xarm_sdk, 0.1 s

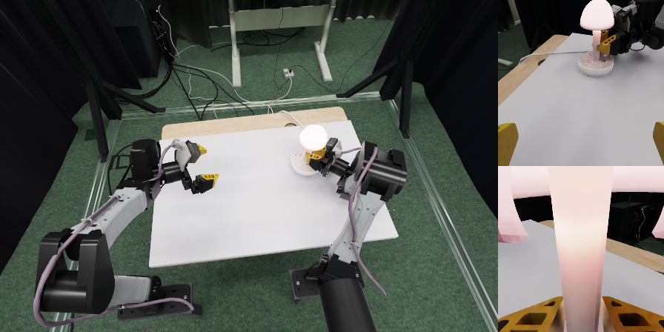R 409 -288 77, 67 74 -2, 74 -67 -1, 22. L 332 59 196, 33 -90 -29, -94 -35 1, 93. Camera -92 -31 850, 52 -4 -85, -11 -99 -3
right.set_servo_cartesian([408.9, -287.7, 76.5, -145.3, -88.8, 13.4])
right.set_gripper_position(201)
left.set_servo_cartesian([331.6, 58.6, 196.0, 178.1, -73.1, -67.9])
left.set_gripper_position(839)

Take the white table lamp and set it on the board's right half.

right.set_servo_cartesian([405.0, -284.9, 70.2, -167.8, -89.4, 36.1])
right.set_gripper_position(0)
left.set_servo_cartesian([332.5, 59.3, 188.4, 174.5, -72.6, -64.3])
left.set_gripper_position(838)
